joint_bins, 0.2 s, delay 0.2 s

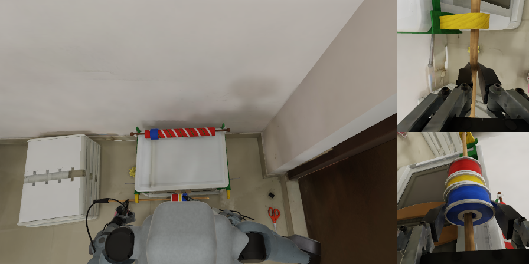R joints -79 36 -31 109 -69 0 29, 183 31 278, 47 87 -14, 22 4 97, 61. L joints 146 -69 -57 -131 55 -7 8, 167 347 274, 71 -5 -71, -71 -3 -71, 10. Camera 65 -25 1568, 37 -1 -93, 0 -100 2

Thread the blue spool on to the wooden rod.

128 128 128 128 128 128 128 65 128 128 128 128 128 128 128 0
